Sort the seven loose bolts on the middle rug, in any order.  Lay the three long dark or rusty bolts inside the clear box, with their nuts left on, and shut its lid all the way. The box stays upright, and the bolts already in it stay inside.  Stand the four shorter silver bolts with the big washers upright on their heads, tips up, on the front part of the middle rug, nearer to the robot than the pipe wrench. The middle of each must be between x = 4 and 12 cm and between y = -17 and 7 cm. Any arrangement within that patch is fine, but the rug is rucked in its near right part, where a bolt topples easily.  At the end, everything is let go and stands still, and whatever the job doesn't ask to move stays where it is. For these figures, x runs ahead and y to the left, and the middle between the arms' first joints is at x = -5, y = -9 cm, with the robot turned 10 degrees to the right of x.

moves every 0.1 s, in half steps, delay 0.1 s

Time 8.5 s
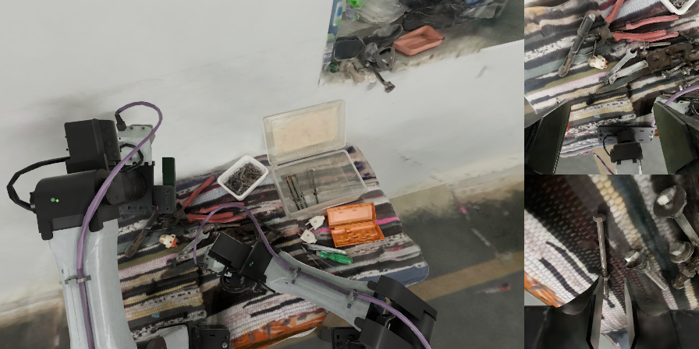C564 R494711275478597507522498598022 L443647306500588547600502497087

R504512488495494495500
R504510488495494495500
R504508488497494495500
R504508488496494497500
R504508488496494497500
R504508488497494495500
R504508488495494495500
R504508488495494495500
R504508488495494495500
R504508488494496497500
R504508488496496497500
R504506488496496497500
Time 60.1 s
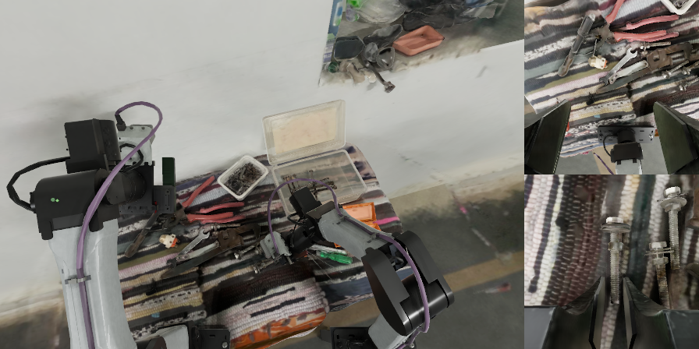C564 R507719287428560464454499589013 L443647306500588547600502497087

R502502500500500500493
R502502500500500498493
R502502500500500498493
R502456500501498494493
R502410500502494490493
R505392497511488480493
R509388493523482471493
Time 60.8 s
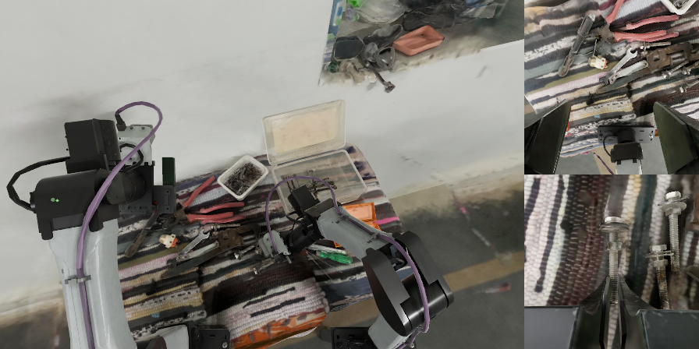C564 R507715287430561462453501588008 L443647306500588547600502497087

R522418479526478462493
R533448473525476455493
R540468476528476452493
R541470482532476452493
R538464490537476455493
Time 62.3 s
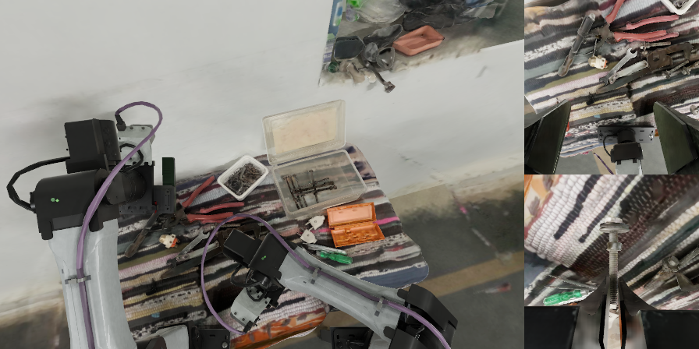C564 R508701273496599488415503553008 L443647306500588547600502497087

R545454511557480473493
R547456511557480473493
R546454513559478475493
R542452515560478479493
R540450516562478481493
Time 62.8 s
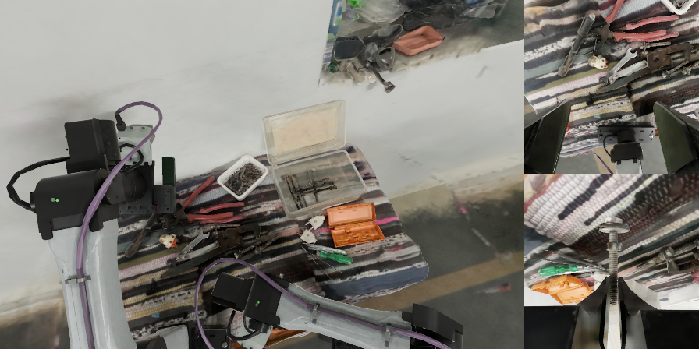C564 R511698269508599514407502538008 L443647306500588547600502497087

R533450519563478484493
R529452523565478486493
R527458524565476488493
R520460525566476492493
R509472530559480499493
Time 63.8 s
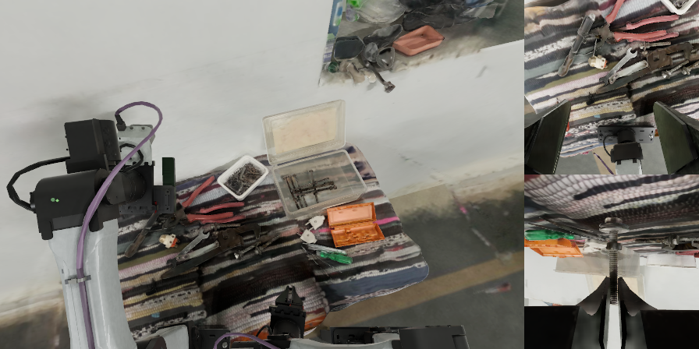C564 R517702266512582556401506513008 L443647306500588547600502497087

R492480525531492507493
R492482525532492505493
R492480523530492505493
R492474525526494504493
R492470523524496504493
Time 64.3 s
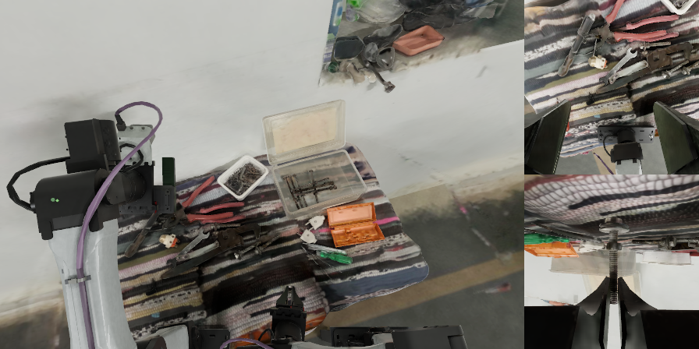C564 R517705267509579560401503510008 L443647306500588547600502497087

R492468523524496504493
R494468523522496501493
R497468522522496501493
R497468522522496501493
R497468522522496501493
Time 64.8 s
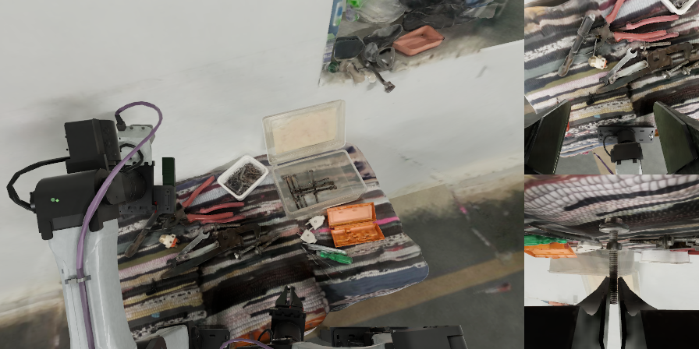C564 R517705267507579561400502510008 L443647306500588547600502497087

R497468522522496501493
R497468522522496501493
R499468522522496499493
R499470520520496501493
R499470520518498501493
R499472518518498501493
R497470518518498501493
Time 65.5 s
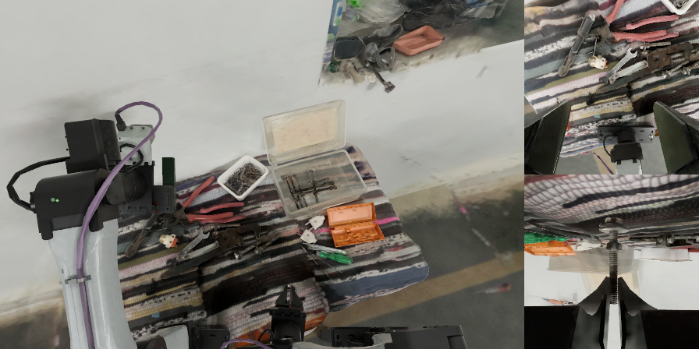C564 R517704267507578562400501509008 L443647306500588547600502497087

R497472518518498501493
R497472518518498501493
R497472518518498501493
R497472518518498501493
R497472518518498501493
R497474516516498501493
R498478512512498500493
R499482508508498499493
R501488506
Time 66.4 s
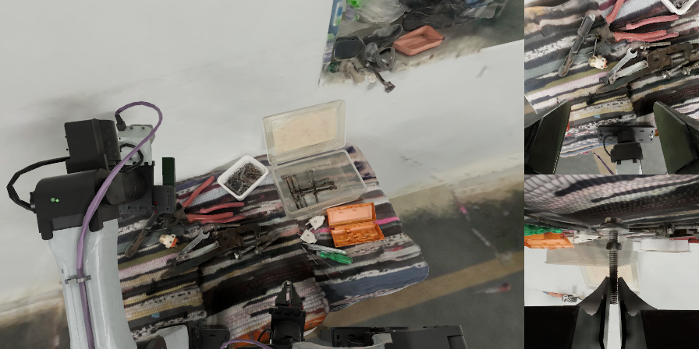C564 R516702269506574567400500509008 L443647306500588547600502497087

R501490504
R502492502
R502492502
R502492502
R502492502
R502492502
R502492502
R502492502
R502492502
R502494500
R500494500
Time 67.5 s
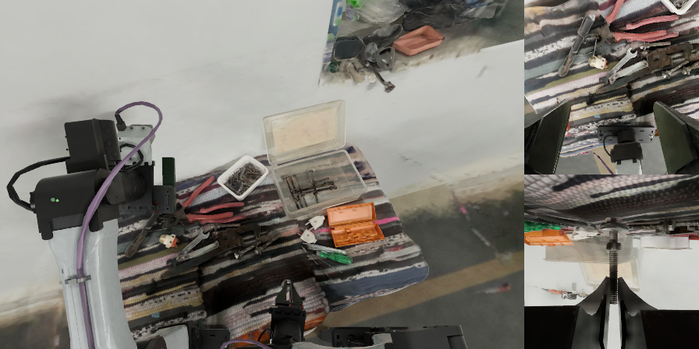C564 R516701269506573568400500509008 L443647306500588547600502497087

R500496500
R498496500
R498496500
R498496500
R498496500
R498496500
R498506502
R498516502502500500493
R498522502
R498528502
R498534502
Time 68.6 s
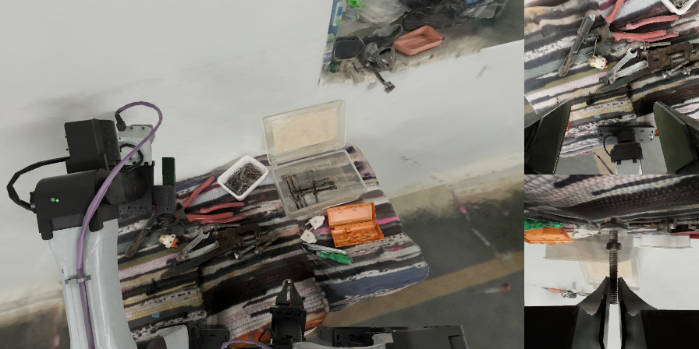C564 R517701270506573569400501508008 L443647306500588547600502497087

R500540500502500498493
R500540500
R498538502
R496530499
R496524499
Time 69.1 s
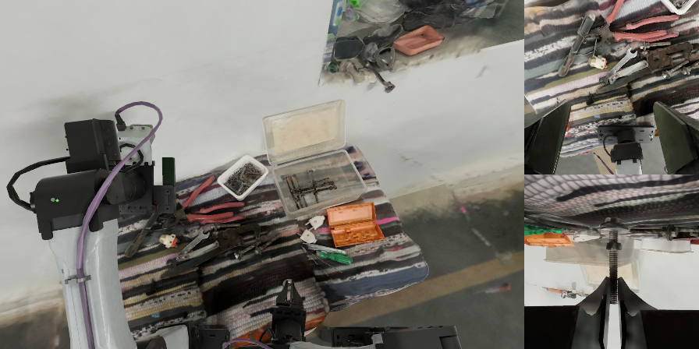C564 R517704270507572569400502508008 L443647306500588547600502497087

R498522500
R498522500
R500522500
R500522500
R500522500
R500522500
R500522500
R500518500
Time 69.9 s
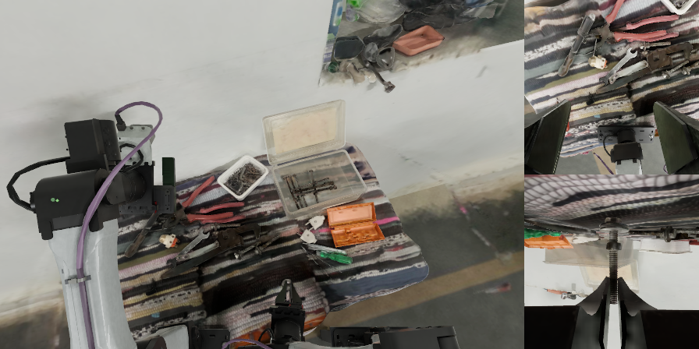C564 R517705270507572569400501508008 L443647306500588547600502497087

R498510500
R498504500
R498504498
R500504498
R500504498
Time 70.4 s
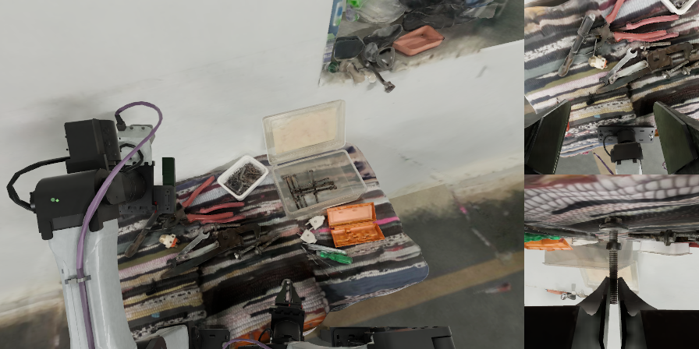C564 R516707270506571570400501508008 L443647306500588547600502497087

R502504498
R502504498
R502504498
R502504498
R502504498
R502504498
R502504498498500498522
R502504498498500498522
R502504498498500498518
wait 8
R500452498
R500406498
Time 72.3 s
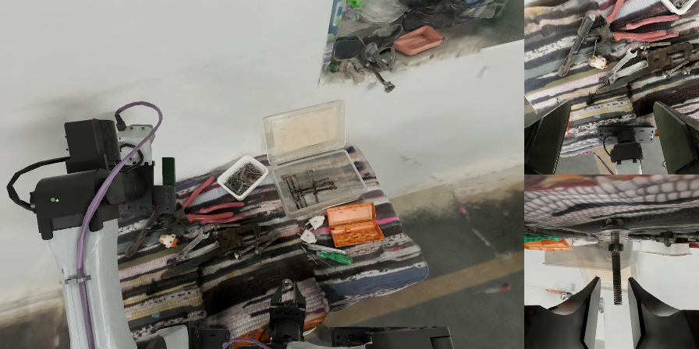C564 R517707270507571570400502508029 L443647306500588547600502497087

R497388504489508508500
R497388508481518517500
R508426513473526518500
R516458517469530515500
R514480514465530517500
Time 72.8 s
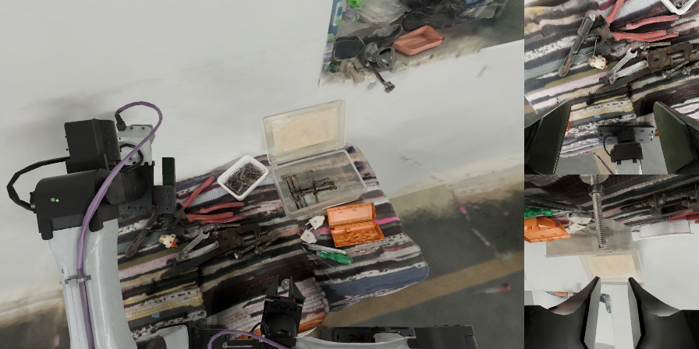C564 R513692271505577564402493516029 L443647306500588547600502497087

R506484511464532525500
R498484510465532531500
R495484507464534533500
R491484507464534535500
R489484506464534537500
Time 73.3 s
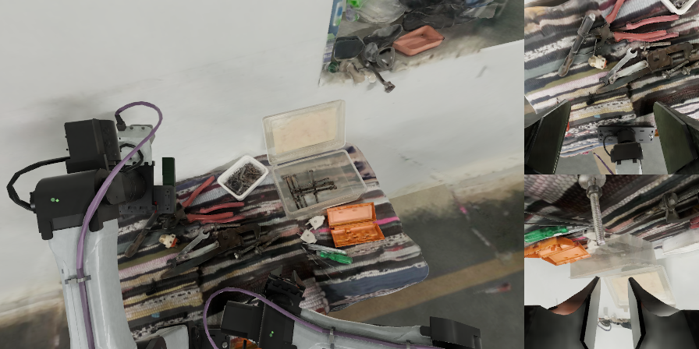C564 R514692275507589545408488538029 L443647306500588547600502497087

R487486506464534537500
R485486506463534539500
R479484507465534541500
R476484508465534541500
R472484510465532543500
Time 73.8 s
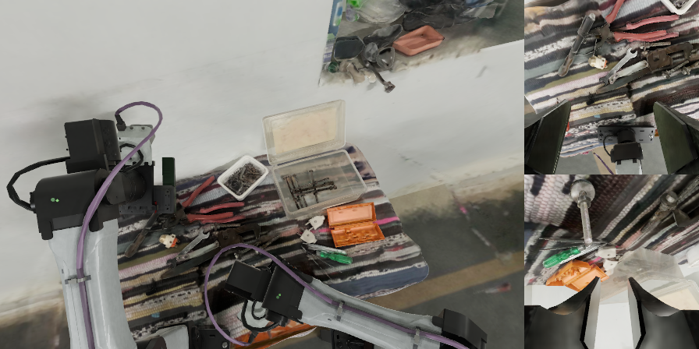C564 R515693279500597525422484560029 L443647306500588547600502497087

R468484511467532545500
R464484512468532548507
R457484514470530550507
R452480519471530554509
R448478522473530556505
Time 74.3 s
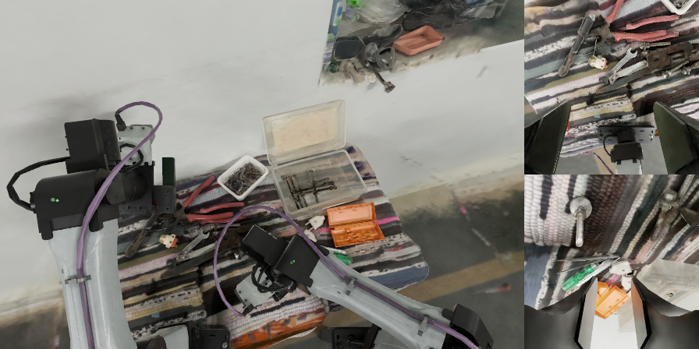C564 R516694281487599507440486579036 L443647306500588547600502497087

R445476526475528559509
R445476526475528559506
R447476526476526559511
R449478526476524559507
R452482525476524561512
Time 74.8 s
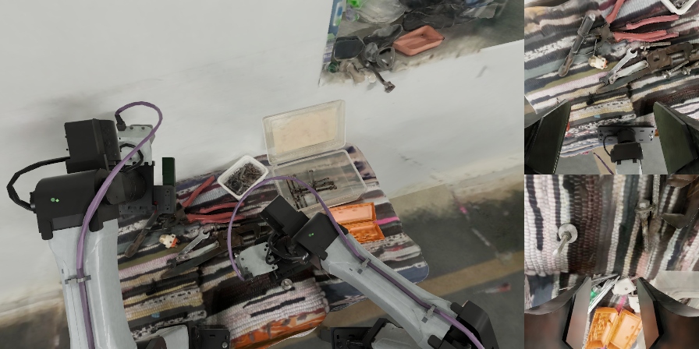C564 R512694286462593497461487591051 L443647306500588547600502497087

R454484525476524561508
R451484527478524561512
R449482528480522562507
R451490531482522564510
R452500533484522564506
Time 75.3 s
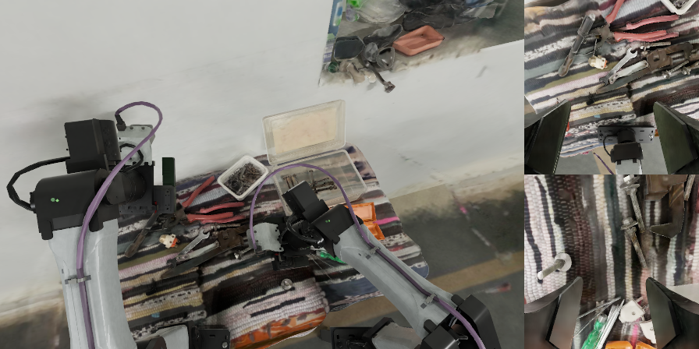C564 R510697290439579492481495598068 L443647306500588547600502497087

R457510528489516555505
R458508524497508546500
R460502522502504539500
R464498521505502533500
R470494522506502529500
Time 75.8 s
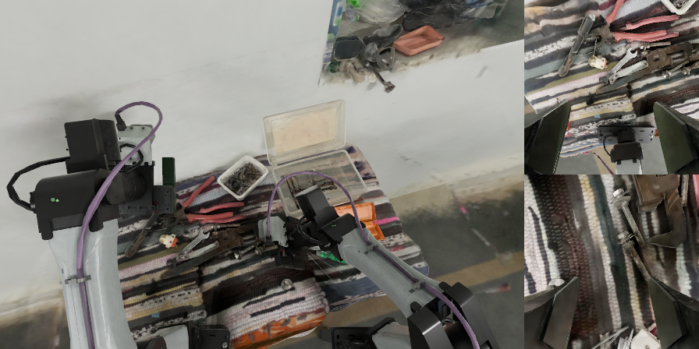C564 R507705291424565493492502600074 L443647306500588547600502497087

R475492520506500527500
R477490519504500525500
R479492517504500523500
R479492515504500523500
R482492513503500521500
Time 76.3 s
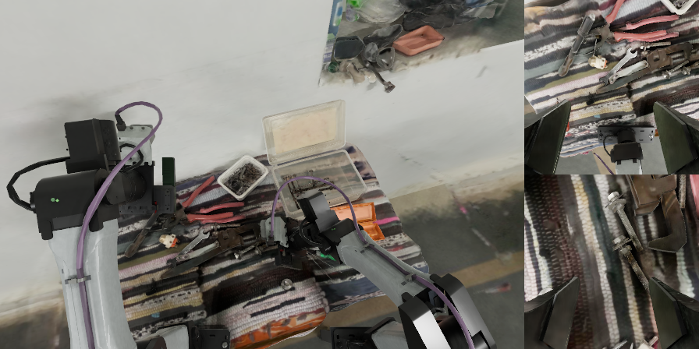C564 R506709292421560494494501600074 L443647306500588547600502497087

R484486514503500519500
R484480514505500519500
R484478512505498517500
R484478510503498517500
R484476512503498517500
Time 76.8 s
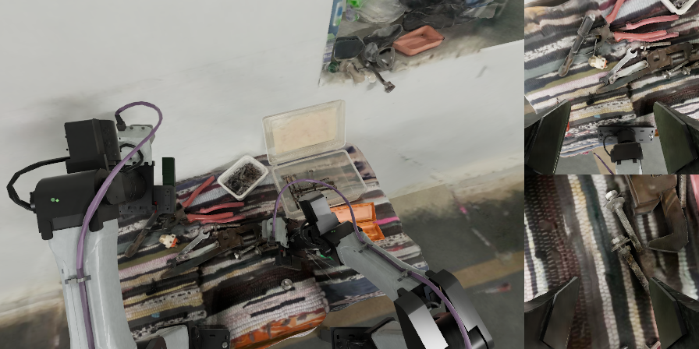C564 R506711292419559495495501600074 L443647306500588547600502497087

R484476512504498515500
R486476510504498515500
R486478510504498515500
R486476510504498515500
R486478510504498515500
R486478510504498515500
R486476510504498515500
R486478510504498515500
R486478510504498515500
R486478510504498515500
R486476510504498515500
R486478510504498515500
R489480508502498512500
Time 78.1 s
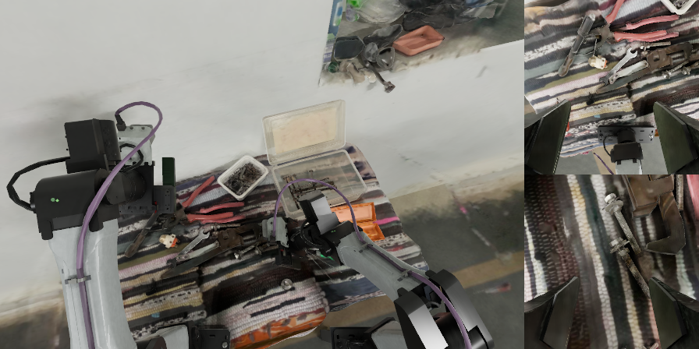C564 R505710293418557495494501600074 L443647306500588547600502497087

R489482506502498511500
R489484506502498511500
R489484506502498511500
R491484507502498511500
R491484507502498511500
R491484507503500509500
R491484507503500509500
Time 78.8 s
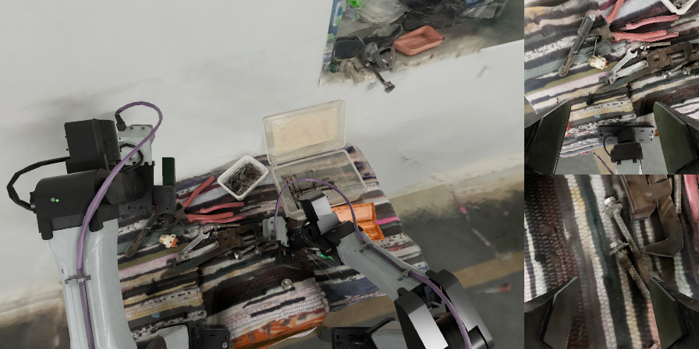C564 R505710293418556495494500600074 L443647306500588547600502497087

R491486507503498509500
R491486507503498509500
R491486507503498509500
R491486507503498509500
R491484507503498509500
R491486507503498509500
R491486507503498509500
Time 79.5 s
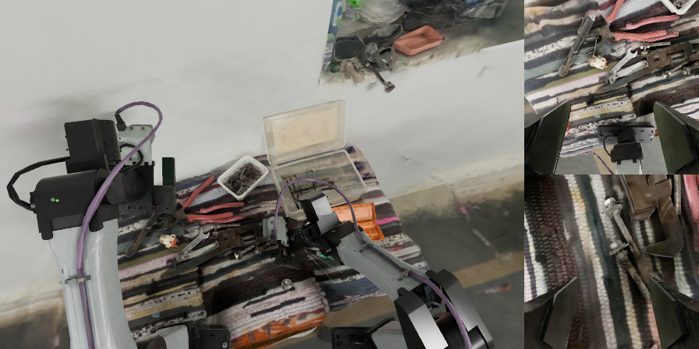C564 R505709293417556495494501600074 L443647306500588547600502497087

R493486507503500509500
R493488507503500507500
R493488507503500507500
R495490505501500506500
R493490505501500506500
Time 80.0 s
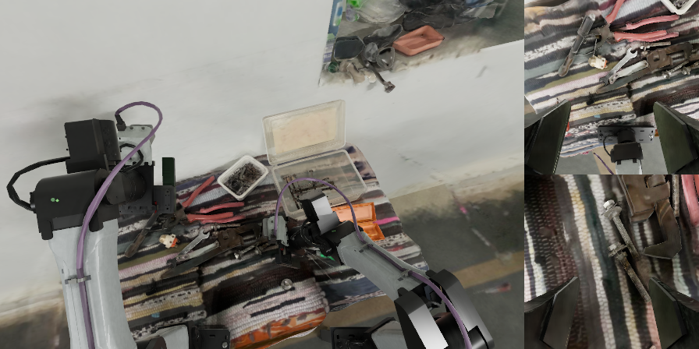C564 R505709293417555495494500600074 L443647306500588547600502497087

R493506505501500506500
R493520505501500506500
R495530503
R495526505503500507500
R493514509505500507500
R490508511507500507500
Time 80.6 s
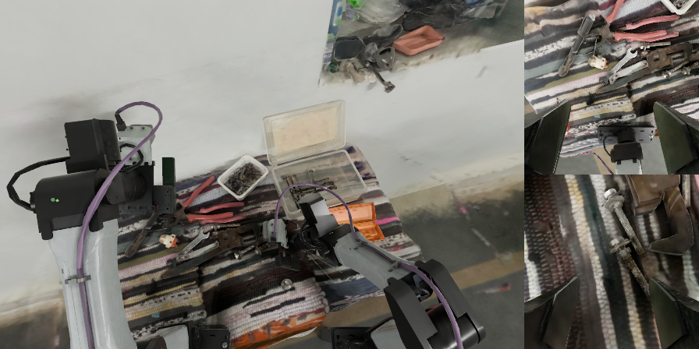C564 R505715293417556494494502600074 L443647306500588547600502497087

R490506511505500507500
R493510507503500507500
R493510507503500507500
R493508505503500507500
R495504503
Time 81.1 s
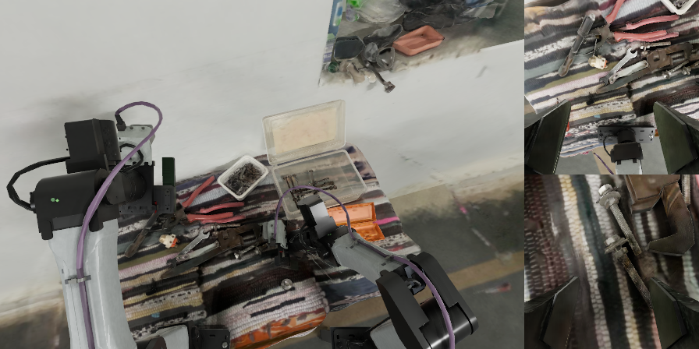C564 R504718294416555496495500600074 L443647306500588547600502497087

R496500501
R496498499
R496498499
R496498499
R498496500
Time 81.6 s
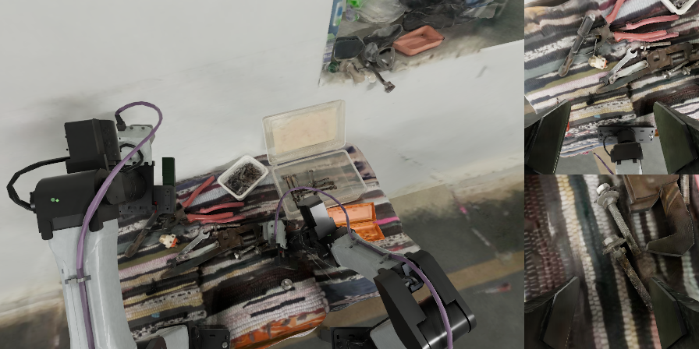C564 R504718294416554496495499600074 L443647306500588547600502497087

R498496500
R498496500
R498496500
R498498500
R498498500
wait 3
R498498500500500502460
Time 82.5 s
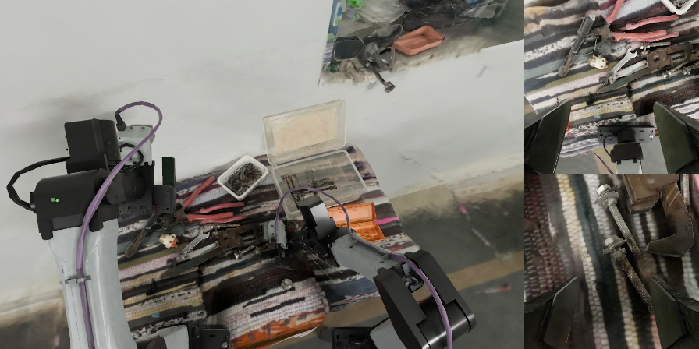C564 R504718294416553496495499600074 L443647306500588547600502497087

R498498502500500500460
R498498500500500500460
R500500500500500500465
R500500500500500500472
R500500500500500498492
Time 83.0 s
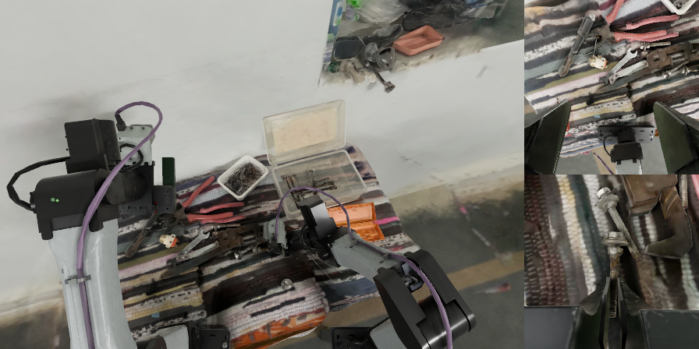C564 R504718294415552496495499600008 L443647306500588547600502497087

R500502500498500498493
R500500500498502498493
R500500500500502498493
hold
hold
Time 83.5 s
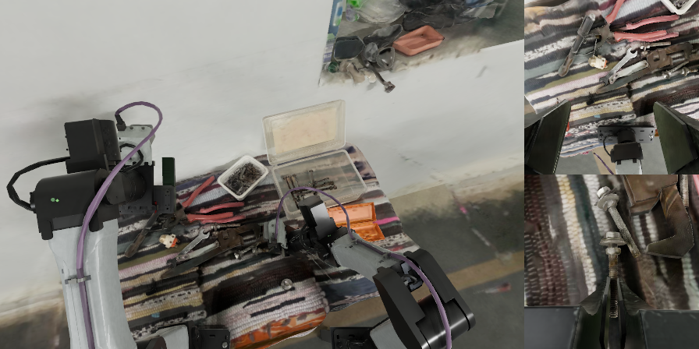C564 R504718294415552496495500600007 L443647306500588547600502497087

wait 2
R502454500503498494493
R502408500504498490493
R503392496511490480493
R499392496523482471493
R506436475522476461493
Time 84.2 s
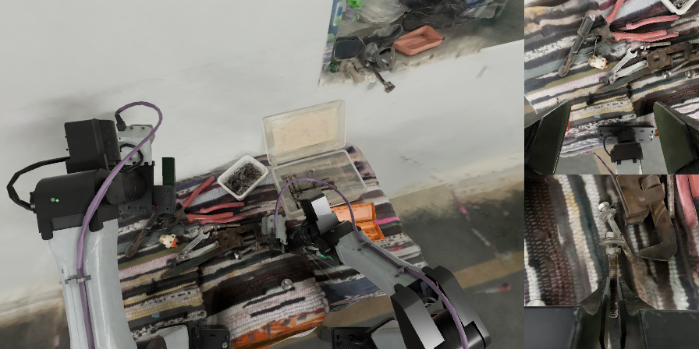C564 R503707295416555497494497600007 L443647306500588547600502497087

R519476458520476451493
R527492460520476449493
R525486470526474449493
R522476479532474452493
R521474481533472455493
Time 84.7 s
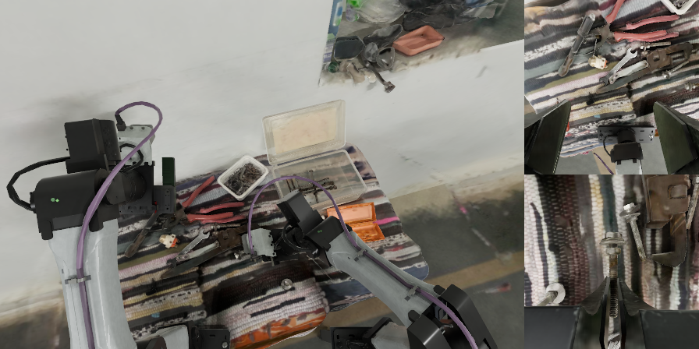C564 R502703288434574491476491597007 L443647306500588547600502497087

R523474481535472455493
R525472484535472455493
R525468486537472455493
R524466488537472457493
R524468490539472458493
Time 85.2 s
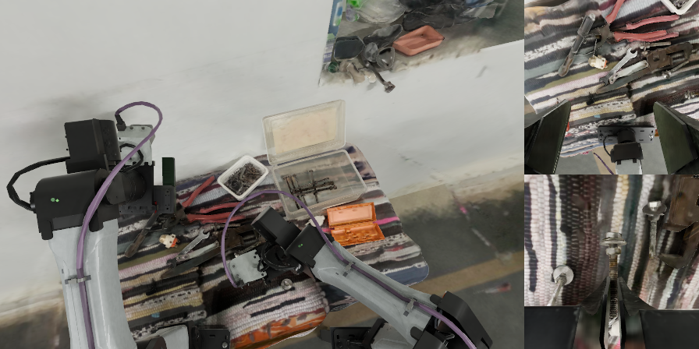C564 R503702282455589494456484588007 L443647306500588547600502497087

R526470492539470458493
R525470494541470460493
R525468496541470460493
R523468498541468460493
R523466498541468460493
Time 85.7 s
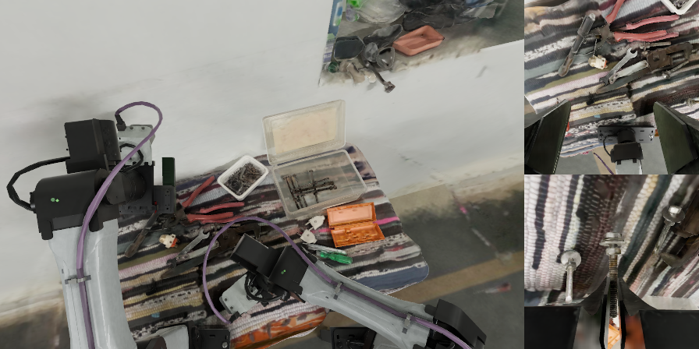C564 R503700276474596504437479575007 L443647306500588547600502497087

R520468499543466460493
R522470499543466460493
R522472501543466460493
R522470503543466460493
R522470503543466460493
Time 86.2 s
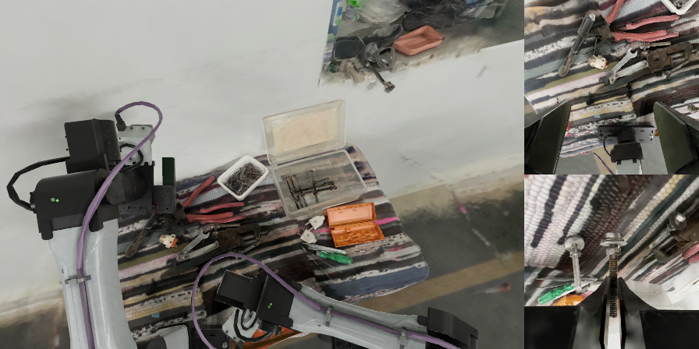C564 R504698272488597520420479555007 L443647306500588547600502497087

R522470503545464459493
R522472503545464459493
R524474504547464459493
R525484506547464457493
R529494509548464455493
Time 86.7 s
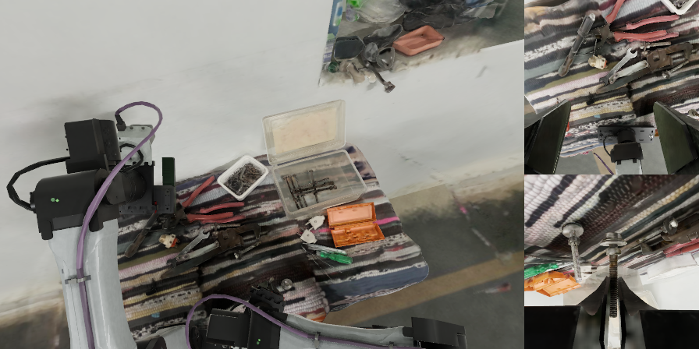C564 R503697267496593537407483533007 L443647306500588547600502497087

R530506515543468460493
R527506520538474467493
R517502523532480477493
R502498523529482482493
R499498520527484486493
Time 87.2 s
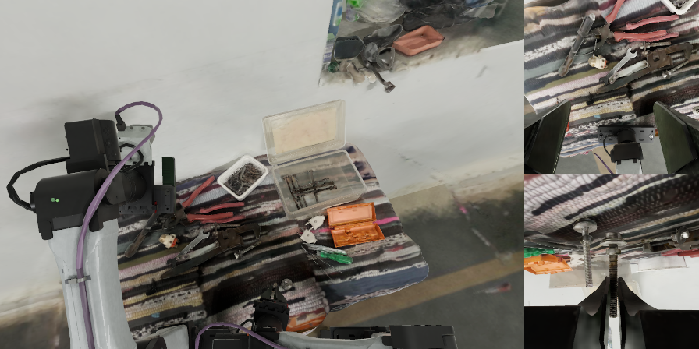C564 R507702266504587549402494518007 L443647306500588547600502497087

R499498518525484486493
R501498516522484487493
R499498516522484487493
R501494516522486487493
R499488516520488487493
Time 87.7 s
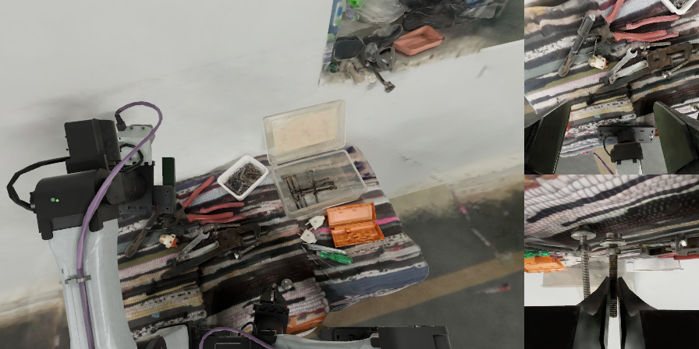C564 R507706267504584553401496514007 L443647306500588547600502497087

R499482516520490489493
R502480514518490489493
R504480515518490489493
R504480515518490489493
R504480515518490489493
R504480515516490488493
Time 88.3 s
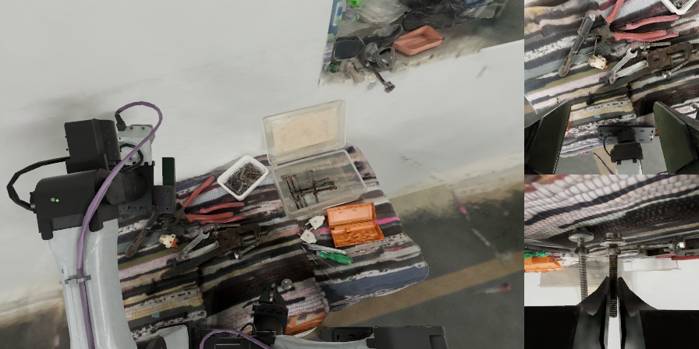C564 R506706267503584555401496513007 L443647306500588547600502497087

R504480515516492488493
R506480515516492488493
R506480515516492488493
R506480515516492488493
R506480515516492488493
R506480515516492488493
R506480515516492488493
R506482513516492490493
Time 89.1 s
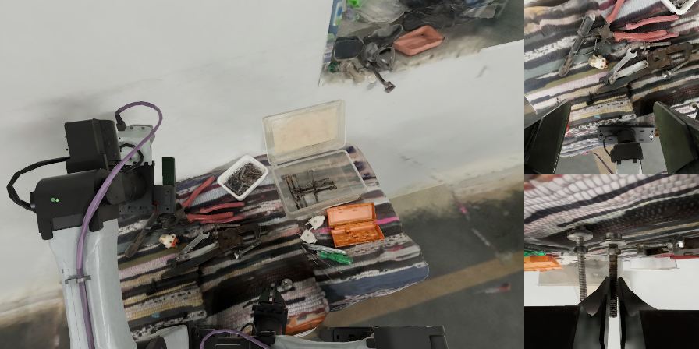C564 R506706267503583556401496511007 L443647306500588547600502497087

R507486509514494490493
R507490507509496491493
R509494506505498493493
R509494506505500493493
R510494504505500493493
